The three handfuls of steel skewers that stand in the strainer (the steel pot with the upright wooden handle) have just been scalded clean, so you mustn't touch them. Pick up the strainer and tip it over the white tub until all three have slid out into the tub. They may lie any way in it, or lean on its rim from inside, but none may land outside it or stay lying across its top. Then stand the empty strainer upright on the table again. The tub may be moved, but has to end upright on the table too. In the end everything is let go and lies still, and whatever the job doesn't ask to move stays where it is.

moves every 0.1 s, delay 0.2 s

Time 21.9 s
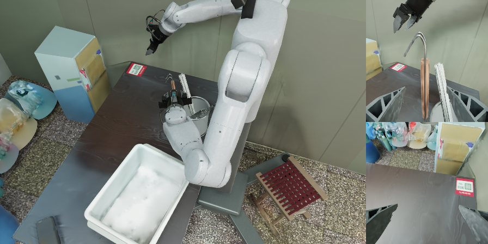C552 R453744549443581510519501598082e567679552 L487749482493531595599490511056e514694354

L499504514
L498504514500499501490
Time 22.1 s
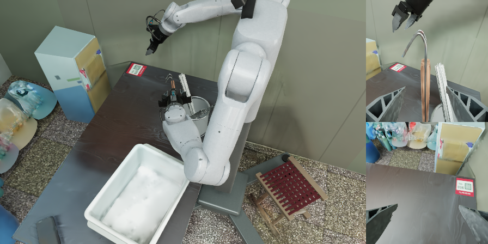C552 R453744549443581510519501598082e567679552 L487750484493531595599490510055e514696356

L498505514500499501490
L499504515500500500494
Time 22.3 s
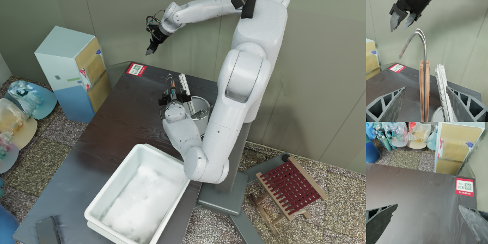C552 R453744549443581510519501598082e567679552 L487751487493530595599490510055e513697358

L498505514
L498504515
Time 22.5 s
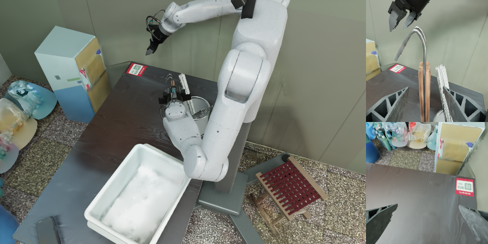C552 R453744549443581510519501598082e567679552 L486752490493530595599491511046e513699361

L498504514
L499502509
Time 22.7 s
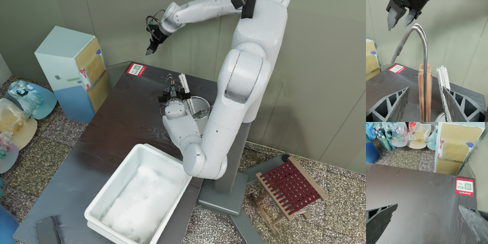C552 R453744549443581510519501598082e567679552 L486753493493531595599491511046e513701364

L499503509500499500495
L498504512500499500495
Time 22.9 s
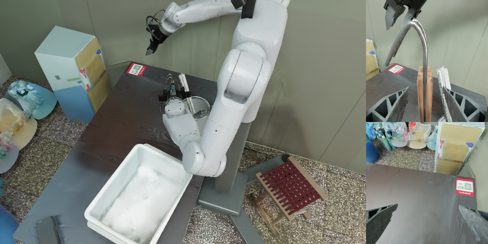C552 R453744549443581510519501598082e567679552 L486754496493531595599491511046e512702366

L498504515
L498503510
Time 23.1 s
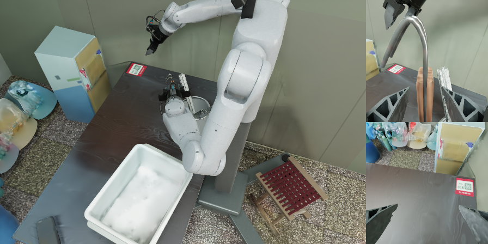C552 R453744549443581510519501598082e567679552 L486754497492531595599491511044e512703367

L499502507500500500492
L498502507500500500492
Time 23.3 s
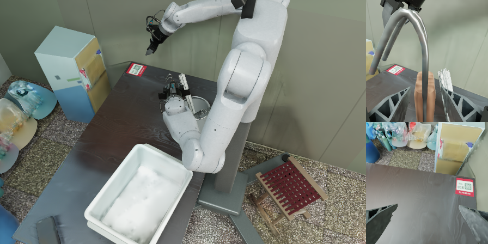C552 R453744549443581510519501598082e567679552 L485755500492530595599490511041e512704370

L499501505500500500462
L500500502500500500466
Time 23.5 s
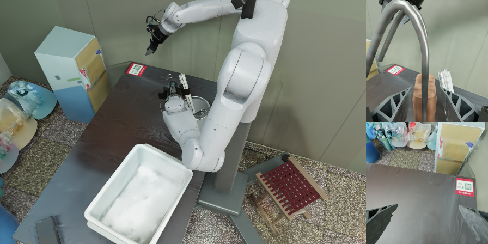C552 R453744549443581510519501598082e567679552 L485756501492531595599490511038e512704371

L500500500500500500480
L500500500500500500486
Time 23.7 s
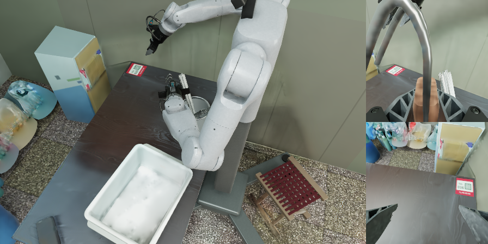C552 R453744549443581510519501598082e567679552 L485756503492530595599490511020e512705373

L500500500500500500486
L500500500500500500486
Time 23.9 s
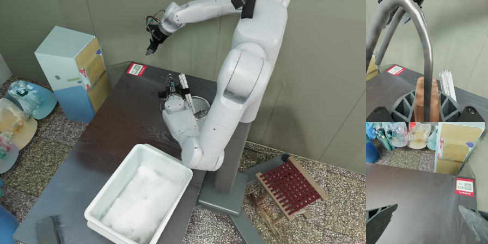C552 R453744549443581510519501598082e567679552 L485756503492531595599491511015e512705373

L500496500500500502490
L499492499499500505490
L498487499499500507490
L496483499500500509490
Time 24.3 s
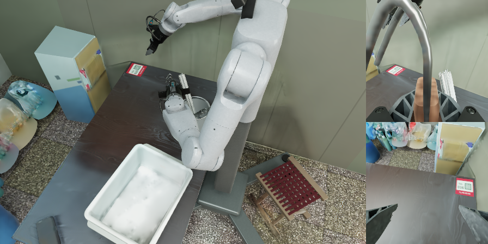C552 R453744549443581510519501598082e567679552 L485756503492531595599492511014e512705372

L494480498500499509490
L494479499501499509490
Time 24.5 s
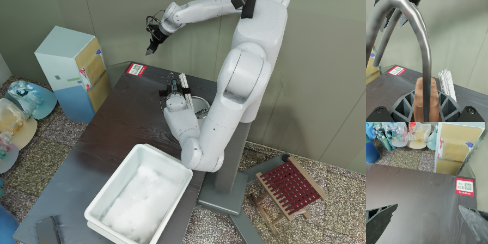C552 R453744549443581510519501598082e567679552 L486754502491532594599497510014e511704371

L495480500501500508490
L496480500501500506490
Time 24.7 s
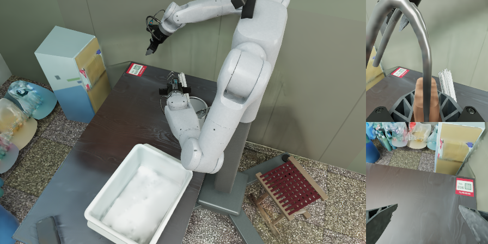C552 R453744549443581510519501598082e567679552 L485752501489533594599503511014e511703370

L495477499502500506490
L496474500503500506490
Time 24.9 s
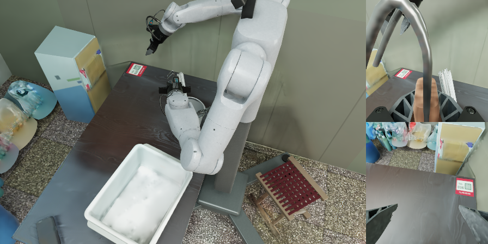C552 R453744549443581510519501598082e567679552 L485750501488533594599507511014e511702369

L496471501503500506490
L496471502503500506490
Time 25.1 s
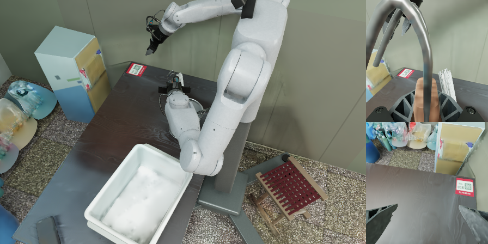C552 R453744549443581510519501598082e567679552 L484748499486534593599512511014e510701367

L495471501503500506490
L496474502503500505490
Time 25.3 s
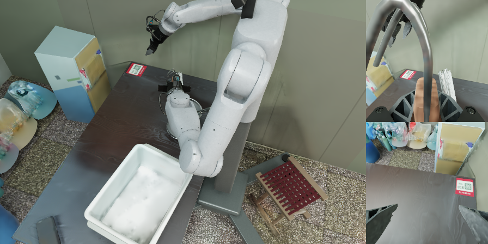C552 R453744549443581510519501598082e567679552 L484746499485534593598514511014e510700366

L496474501504500504490
L495473499504500504490
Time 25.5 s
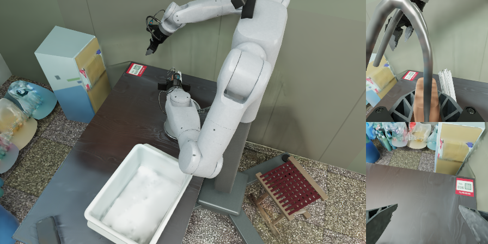C552 R453744549443581510519501598082e567679552 L483743498484534593598518511014e509699364

L493472498503500504490
L493472498503500504490
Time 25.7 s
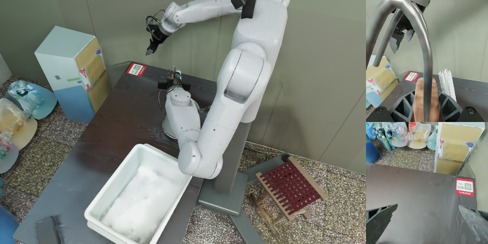C552 R453744549443581510519501598082e567679552 L483741497483534593598520510014e509699363

L494472499503500504490
L495472499503500504490
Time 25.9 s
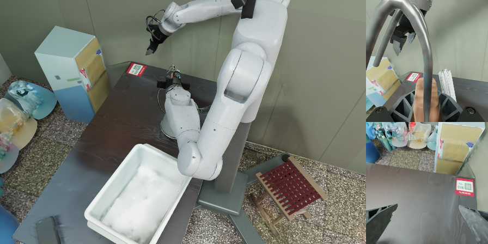C552 R453744549443581510519501598082e567679552 L482738495482534593597522510014e509697361

L495474500504500504490
L494475499504500503490
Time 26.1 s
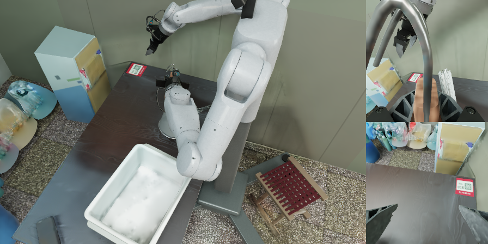C552 R453744549443581510519501598082e567679552 L481736494482534592597524510014e508696360

L493474497503499503490
L493473497503499503490
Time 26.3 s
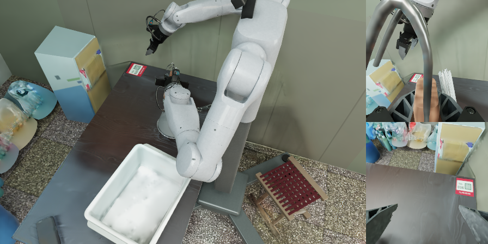C552 R453744549443581510519501598082e567679552 L480733493481533592596525510014e508695359

L493473497504499503490
L493473497504499503490
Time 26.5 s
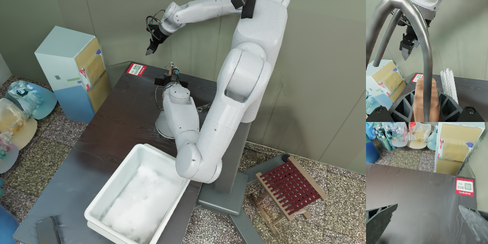C552 R453744549443581510519501598082e567679552 L479731492480534592596526511014e508693357

L493474496503499503490
L495476497503500502490
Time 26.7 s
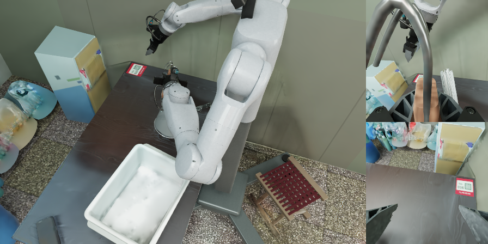C552 R453744549443581510519501598082e567679552 L479729491480533592596527511014e507692356

L495476497503500502490
L494475497503499502490
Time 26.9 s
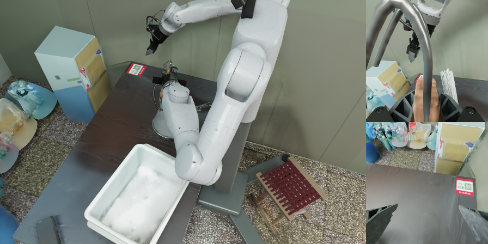C552 R453744549443581510519501598082e567679552 L477726489479533592595528512014e507691354

L493474496503499503490
L495478498504500502490
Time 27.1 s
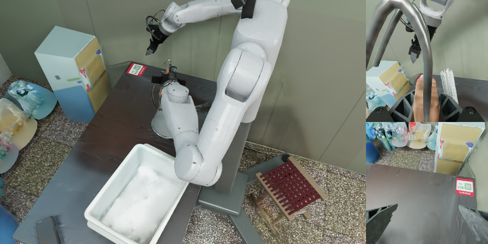C552 R453744549443581510519501598082e567679552 L476724488478533592595528512014e507689353

L497483501504500502490
L499486504503500502490
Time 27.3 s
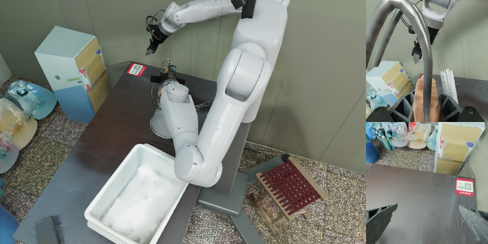C552 R453744549443581510519501598082e567679552 L475722486477533592595529513014e507688352

L500486504503500501490
L500486504503500501490
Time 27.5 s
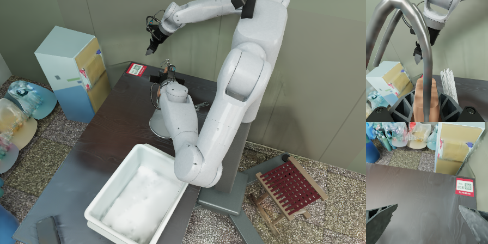C552 R453744549443581510519501598082e567679552 L475722486477533592595529513014e507687351

L500486505504501501490
L499490503503500502490
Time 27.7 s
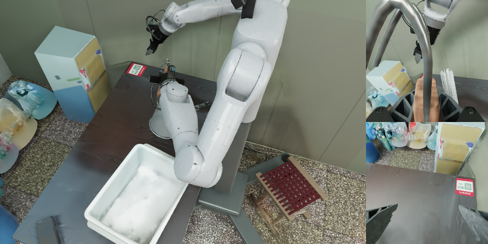C552 R453744549443581510519501598082e567679552 L475722486477533591595529513014e507687351

L498494502
L500497501
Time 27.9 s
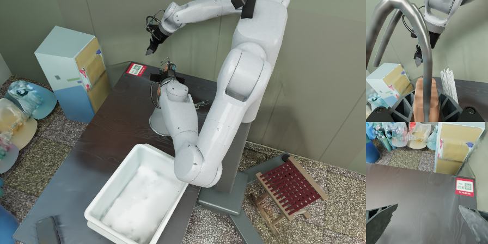C552 R453744549443581510519501598082e567679552 L475719487477531592595530514014e507687351

L501499501
hold
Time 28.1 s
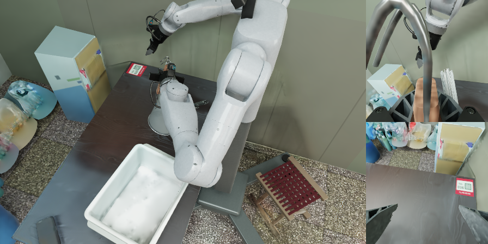C552 R453744549443581510519501598082e567679552 L475719487476530592594530514014e507687351

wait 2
L497496496
L494492492
L485483480500497502490
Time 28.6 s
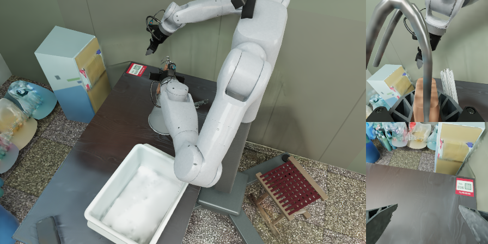C552 R453744549443581510519501598082e567679552 L475718487477530593594530514014e507687351

L477476471499495503490
L468474458499492504490
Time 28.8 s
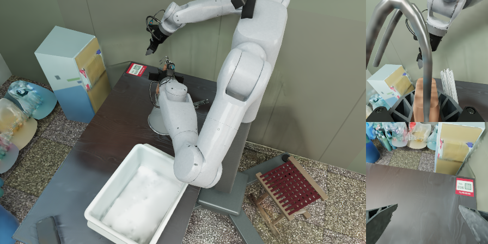C552 R453744549443581510519501598082e567679552 L473716485476530593594530515014e506685349

L463477449498491505490
L460485442497489506490
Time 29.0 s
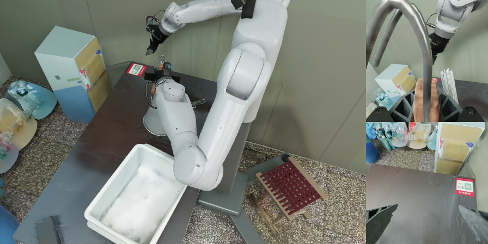C552 R453744549443581510519501598082e567679552 L468710479472529592593531518014e507679345

L458492438496487506490
L460498436495486506490
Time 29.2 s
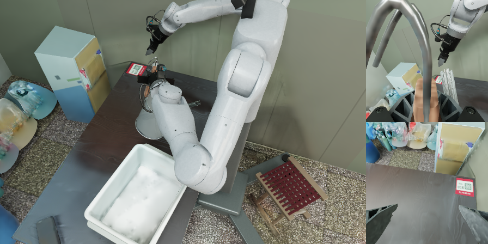C552 R453744549443581510519501598082e567679552 L461705469465528590591534524014e508669339

L461501435494486506490
L463502433493486506490
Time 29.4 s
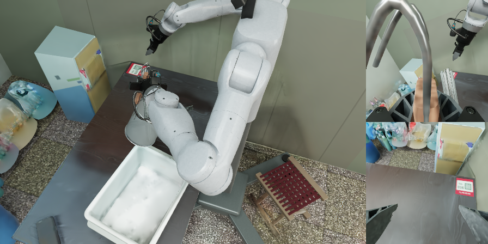C552 R453744549443581510519501598082e567679552 L453703457456527586587538532014e510657334

L463503431492485507490
L468506428491485507490
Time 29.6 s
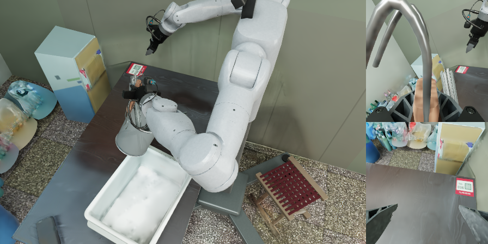C552 R453744549443581510519501598082e567679552 L446702445447527580582542540014e511646332

L474507426491486506490
L480509423491486506490
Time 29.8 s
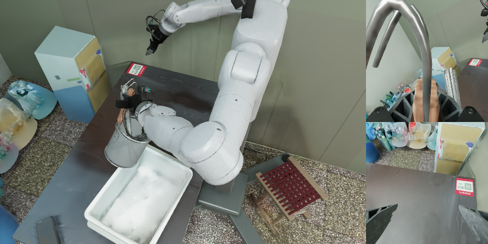C552 R453744549443581510519501598082e567679552 L441702435440527575577546544014e512638332

L483510421490486506490
L488513422488487506490
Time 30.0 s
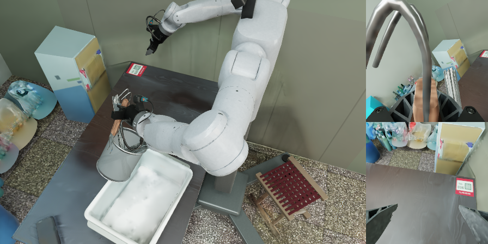C552 R453744549443581510519501598082e567679552 L435703419430527566569552551014e513627333

L491514422486487506490
L494519436482491508490
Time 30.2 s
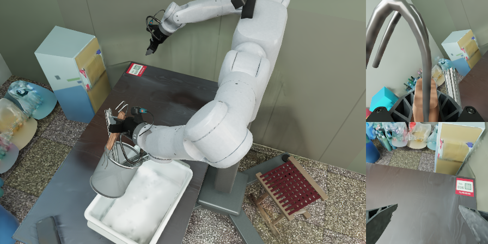C552 R453744549443581510519501598082e567679552 L433705405424528558562557554014e514622334

L496524449479495508490
L498526474479499508490
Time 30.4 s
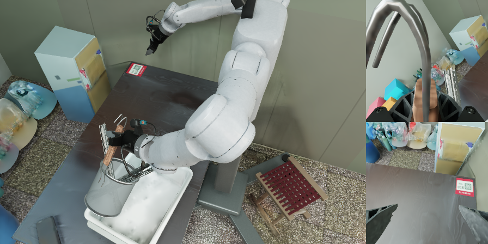C552 R453744549443581510519501598082e567679552 L432707395419529552557562554014e514620335

L501528491479502507490
L500519499485502506490
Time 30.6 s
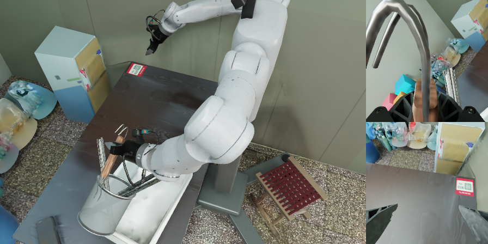C552 R453744549443581510519501598082e567679552 L432711386416531546552571547014e514620335

L497510498489501505490
L496503494493500503490
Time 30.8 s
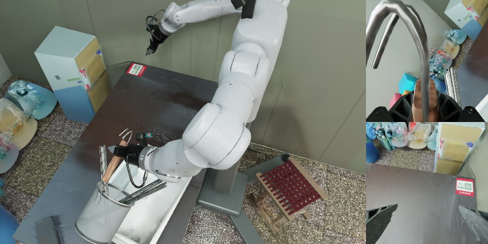C552 R453744549443581510519501598082e567679552 L433718385416534543550579535015e513624334

L495499492496500502490
L495498492497499502490
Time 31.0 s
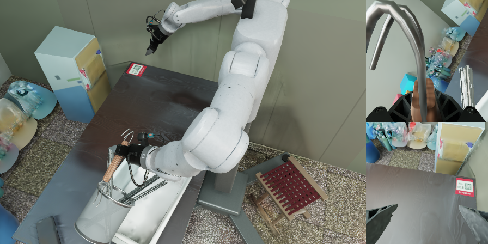C552 R453744549443581510519501598082e567679552 L434720387416534542549582530015e512627333

L494498490496499503490
L495498490496499503490
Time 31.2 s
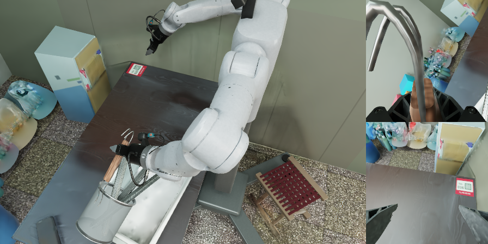C552 R453744549443581510519501598082e567679552 L434720387416535543549582530016e512628333

L495498490497499503490
L496499492497499501490
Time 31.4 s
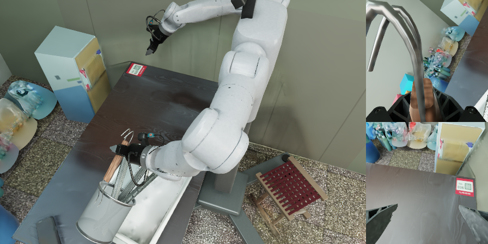C552 R453744549443581510519501598082e567679552 L434721387416535542549582529016e512628333

L498499495
L499499498
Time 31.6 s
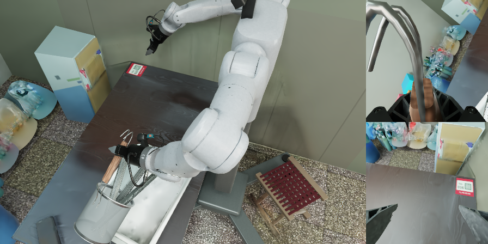C552 R453744549443581510519501598082e567679552 L433720386415534541547583528016e512628333

hold
hold
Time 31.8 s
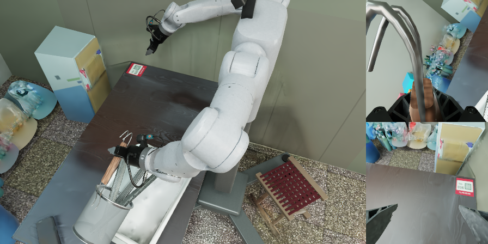C552 R453744549443581510519501598082e567679552 L432720385415534540547584527016e512627333

L501502502498501501490
L503505503496501502490
L506511507491502504490
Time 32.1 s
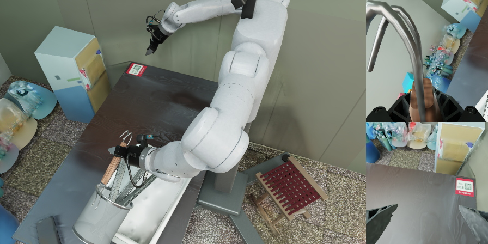C552 R453744549443581510519501598082e567679552 L432720385415534540547584527016e512627333

L509515510488503505490
L510516513488503506490
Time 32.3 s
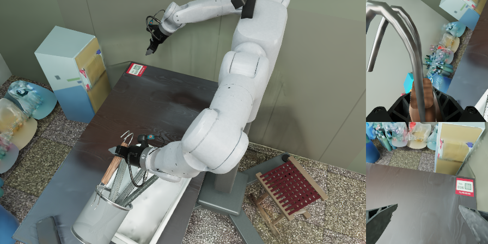C552 R453744549443581510519501598082e567679552 L433722385415535540545586522016e512629333

L511517514488503506490
L511518515487503506490
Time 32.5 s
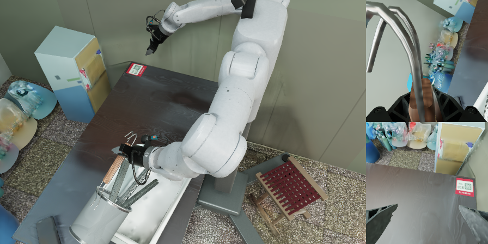C552 R453744549443581510519501598082e567679552 L435725387415535538542590512016e512632332

L511519514487502506490
L512522516488502506482
